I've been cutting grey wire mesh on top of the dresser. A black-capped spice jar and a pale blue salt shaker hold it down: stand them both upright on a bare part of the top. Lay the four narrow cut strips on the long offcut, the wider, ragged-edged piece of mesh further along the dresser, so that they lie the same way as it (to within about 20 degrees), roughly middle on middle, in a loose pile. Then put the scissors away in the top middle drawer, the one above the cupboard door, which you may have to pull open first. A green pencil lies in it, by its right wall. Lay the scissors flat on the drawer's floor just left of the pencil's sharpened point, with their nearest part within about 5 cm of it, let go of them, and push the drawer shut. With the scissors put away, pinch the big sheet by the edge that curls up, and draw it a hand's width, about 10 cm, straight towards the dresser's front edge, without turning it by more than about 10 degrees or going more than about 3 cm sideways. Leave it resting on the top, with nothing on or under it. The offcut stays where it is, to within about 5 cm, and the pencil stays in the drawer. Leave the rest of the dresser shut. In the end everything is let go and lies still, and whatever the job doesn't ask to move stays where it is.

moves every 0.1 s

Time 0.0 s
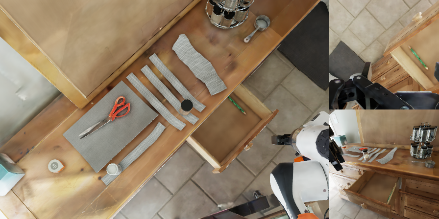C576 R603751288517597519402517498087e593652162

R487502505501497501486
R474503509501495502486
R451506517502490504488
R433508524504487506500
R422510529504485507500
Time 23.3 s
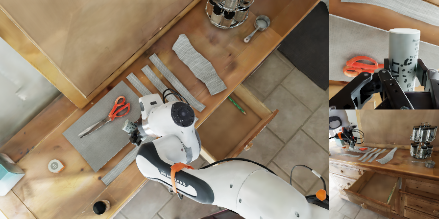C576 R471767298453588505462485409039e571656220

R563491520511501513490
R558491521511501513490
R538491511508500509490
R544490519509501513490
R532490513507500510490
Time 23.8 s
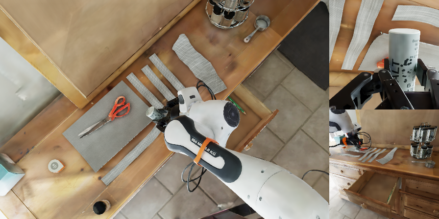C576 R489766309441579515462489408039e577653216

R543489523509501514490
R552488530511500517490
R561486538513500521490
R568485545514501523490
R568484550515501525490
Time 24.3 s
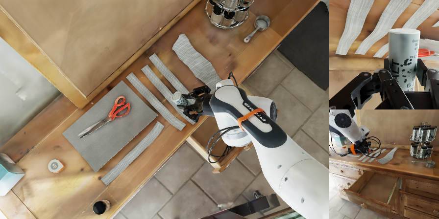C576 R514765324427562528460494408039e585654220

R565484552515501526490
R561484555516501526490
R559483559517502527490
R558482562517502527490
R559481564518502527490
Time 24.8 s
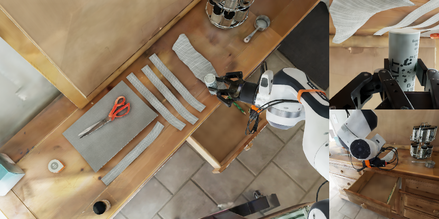C576 R542765342414535537460497409039e598661232

R561480566518503527490
R562479567518503528490
R556485562518503526490
R551490557517502524490
R533504543514502518490
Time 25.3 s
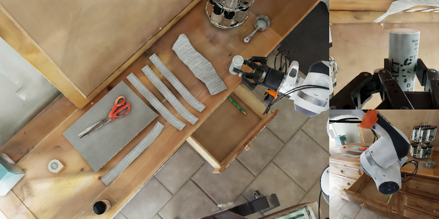C576 R565766361410506543457499410039e614678247

R518515531511501513490
R505515520508500509490
R500509514507499507490
R499499511507499505490
R499493509507499504490
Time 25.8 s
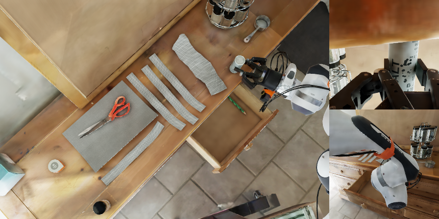C576 R568778365410498544456499410039e619692254

R500491508506500502490
R500491507505500502490
R500491506505500501490
R500491505505500501490
R500491505505500501490
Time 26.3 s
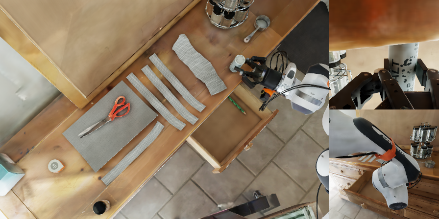C576 R568778366410497544456500410039e619693255

R500491505505500501490
R500491505504500502490
R500491504503500502490
R499492502
R499492501
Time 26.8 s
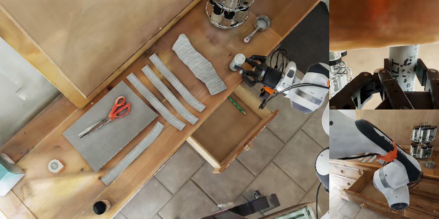C576 R568777367410496543456503410039e620694256

R500492500
R501493499
R501495499
R502496499
R502497499
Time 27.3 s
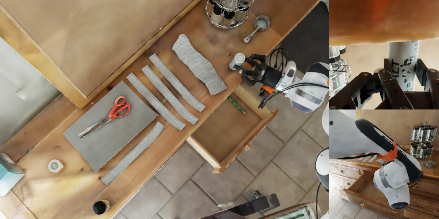C576 R567776367410494543457503410039e620694256

R502498499
R501498499
hold
hold
hold
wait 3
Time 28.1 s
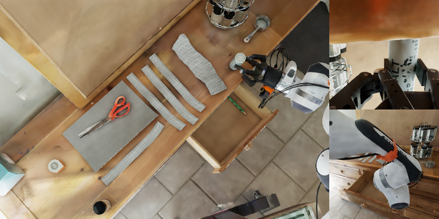C576 R568776368410494543457503410039e620694255

hold
hold
hold
hold
hold
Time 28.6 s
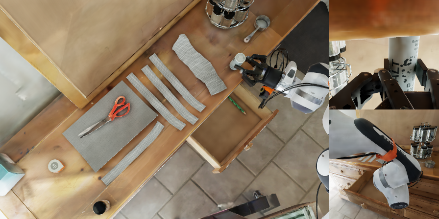C576 R567775367410494543456503410039e620694255

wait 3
R500506501497500497490
R500510501494500494490
R500510501494500494490
R499507500496500494490
R497506499497499495490
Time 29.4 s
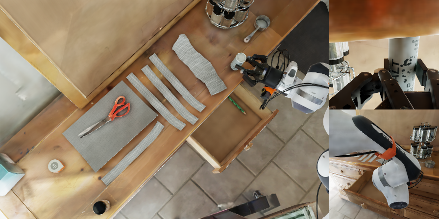C576 R568776368411497545455501411039e620692255

R497506499498498496490
R496506499498498496490
R497507499498498496490
R497506499499498497490
R497504499499498498490
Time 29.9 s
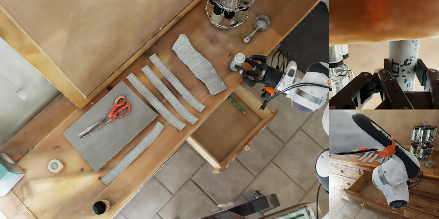C576 R568777367410500544456500410039e619692255

R499502499
hold
hold
hold
hold
R500500502
R500500502
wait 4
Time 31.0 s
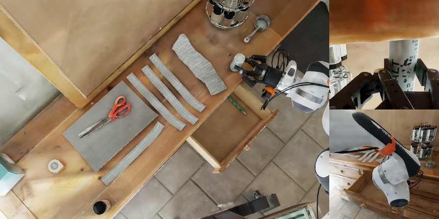C576 R568778367410501543457500410039e618691255

R500501501500500500524
R500501501500500500524
R500501501500500500524
R499501501500500500518
R499501500500500500509
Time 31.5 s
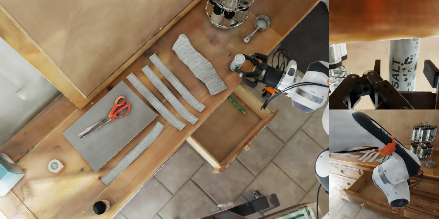C576 R568777367410501543457500410063e618691255

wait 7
R512494495
R524488489
R535479479
R541469469499501499500
R514462458491504489500
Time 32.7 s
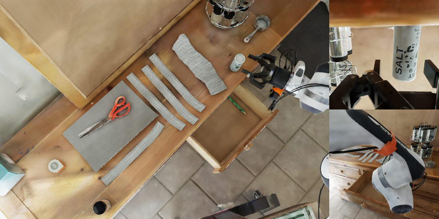C576 R576775365410503544456501410063e619687251

R484459449482506479500
R450459443475508469500
R429458438472508463500
R418466438470509460483
R424477442471510461483
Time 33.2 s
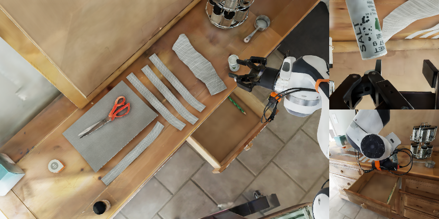C576 R556762354424549543448493415055e600662233

R450488454479509471486
R463504468482509476495
R480515481486508482500
R481523489484508482500
R477523493485508483500
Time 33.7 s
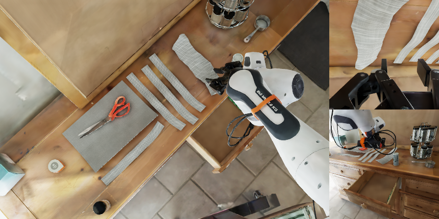C576 R537760346448578535439494421046e586655223

R467523498484508482500
R467522503486508484500
R459525508484508482500
R469524508486507485500
R461529511482508479500
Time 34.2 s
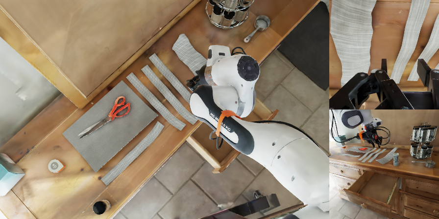C576 R522765346467591525433496426046e579659229

R454532513478509475500
R464527513482509479500
R466524516485508482500
R473524516486507482500
R487518513489506487500
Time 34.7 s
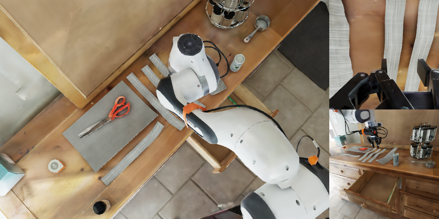C576 R505773348493600507427500432046e565673242

R495513511493504491500
R504509507495503495500
R509505502496502496500
R510502499496502497500
R509502496497502497500
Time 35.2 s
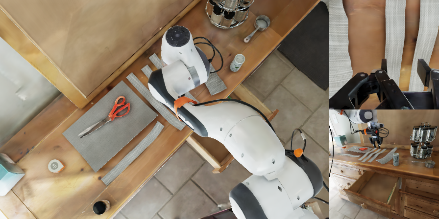C576 R503775351498600504425501434046e561680246

R507502496497501498500
R504503497
R501503497
R500502499
hold
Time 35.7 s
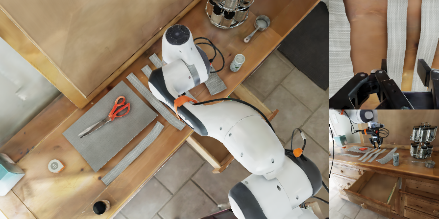C576 R505776350500600501425501434046e560680247

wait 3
R500511499
R501523499
R502531499500499500500
R502535500
R501531501
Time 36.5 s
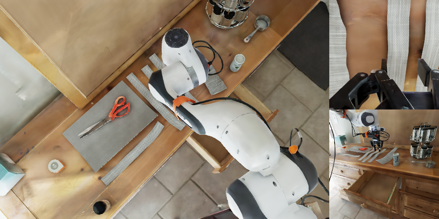C576 R505784350501600499425500434046e559683249

R501524500502498501500
R501519500502498501500
R501515500503498501500
R501510500503498501460
R502507500502498501460
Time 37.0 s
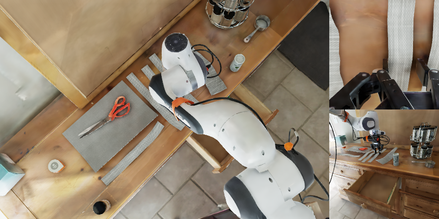C576 R505790350501600500425500434038e559685250

R502504500502498501460
R502502500502498501466
R502502500502498501467
R502502500502498501467
R502502500502498501467
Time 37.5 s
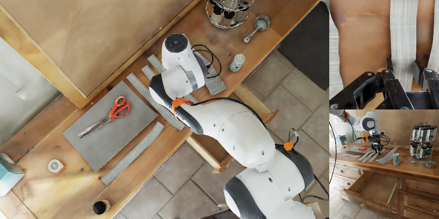C576 R505790350500600500425500434032e559685250

R502502499
R503502499
R503502499
R503502499
R503488498
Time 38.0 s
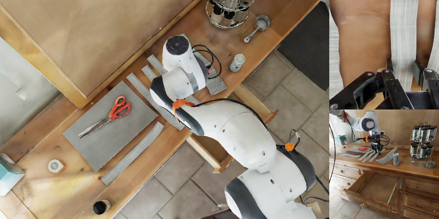C576 R505790350499600502426501433032e559684249

R503473498
R509456503499502500490
R514440507499503501490
R532447521500508502490
R547459535501512503490
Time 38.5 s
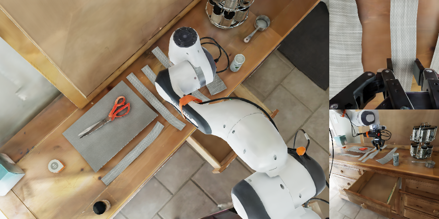C576 R509780353499600505425502434032e562680247

R554478543502515504490
R554491545501515504490
R534503535500512505490
R514512528500509505490
R495520518500505505490
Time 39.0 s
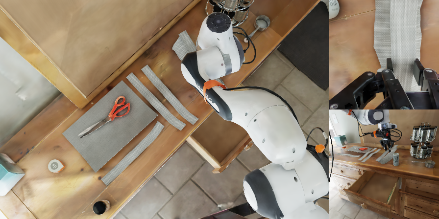C576 R533778367499600508416504446032e570681251

R486523512500503504490
R483515509500503504490
R484505508500503504490
R485497507499503504490
R485494506499503504490
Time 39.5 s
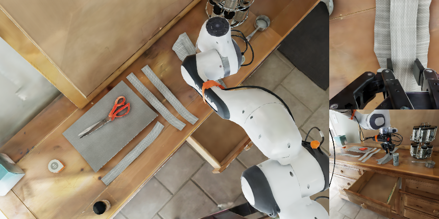C576 R533784368499600509416504446032e569684253

R485494506499503504490
R485494506499503504490
R487495506499502503490
R492495504
R496495503
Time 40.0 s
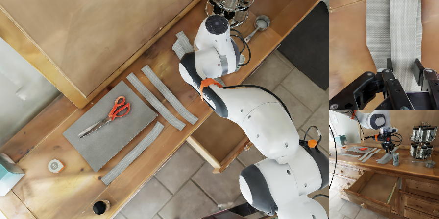C576 R529784369495600508415500448032e569685254

R499496502
R501497501
R502499500
R502500499
R502500499
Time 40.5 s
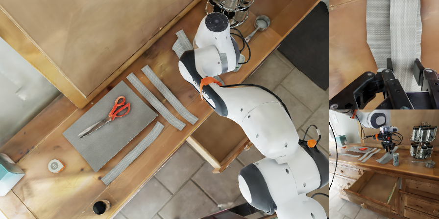C576 R529783370495600508415500448032e569686254

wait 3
R502501500500501500490
R505502501500502500490
R505502501
R503501501
R501501500500500500517
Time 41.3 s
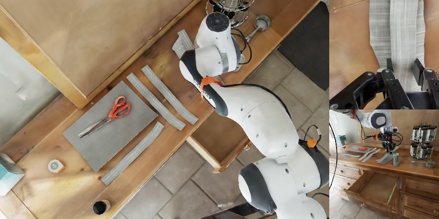C576 R530783370496600508414500450032e569686254

R500501500500500500517
R500500500500500500517
R500500500500500500511
hold
hold
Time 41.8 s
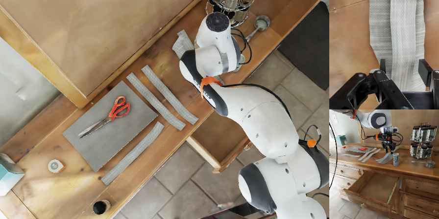C576 R530783370496600508414500450049e568686254

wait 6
R498486498
R497473496
R479471479499497499500
R463474462498494498500
R447483446497491498500
R442493434497490497500
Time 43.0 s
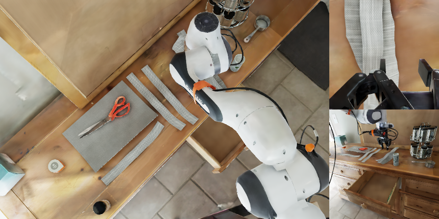C576 R520776365495600506416499446049e566683251

R444499430497489495500
R449500430497489495500
R462499441498491495500
R473498452499492496500
R491497470500495496500
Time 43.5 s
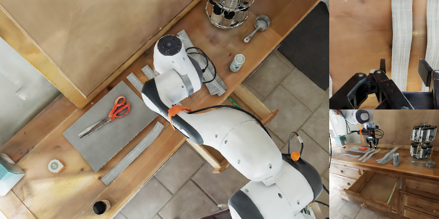C576 R496777342497600501423498436049e559677243

R503497483501497497500
R510496491501498497500
R511496494502499497500
R511496495502499498500
R510496496
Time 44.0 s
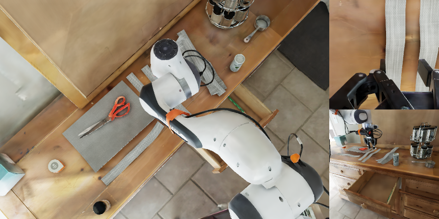C576 R496777339499600500424499435049e559676242

R508496496
R504497498
hold
hold
R498502501
